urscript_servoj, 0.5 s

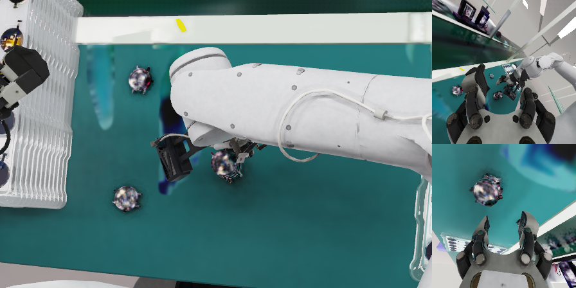R joints -1 -67 -21 -97 -29 -33 64, 339 -59 77, 0 0 -100, 90 44 0, 65. L joints 57 -5 -23 -117 -8 -33 21, 376 191 301, 62 -78 0, -55 -43 72, 65. Camera 199 -178 859, 15 20 -97, 8 -98 -19
servoj([-0.0241, -1.1662, -0.3710, -1.6886, -0.5098, -0.5763, 1.1225]) # right
rq_move(117) # right
servoj([0.9996, -0.0956, -0.3988, -2.0333, -0.1364, -0.5843, 0.3622]) # left
rq_move(117) # left

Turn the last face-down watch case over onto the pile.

servoj([-0.0476, -1.1511, -0.3324, -1.4644, -0.5039, -0.6491, 1.0706]) # right
rq_move(115) # left
